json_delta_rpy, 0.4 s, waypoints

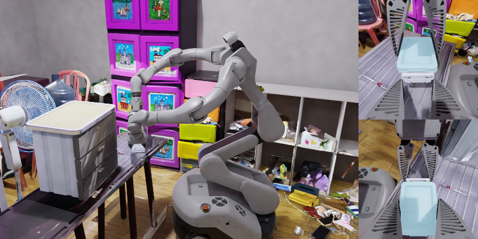R 551 -12 86, -3 42 -91, 100 7 0, 96. L 545 63 49, 4 -68 -73, -100 -7 0, 73. Base. Camera 330 1826 862, -2 -94 -34, -100 2 0

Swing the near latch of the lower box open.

{"right": {"position": {"x": -0.9, "y": 1.0, "z": 0.0}, "grip": 0.75}, "left": {"position": {"x": 0.6, "y": -0.1, "z": 0.7}, "rotation": {"roll": 0.4, "pitch": 0.0, "yaw": 0.0}, "grip": 0.51}}
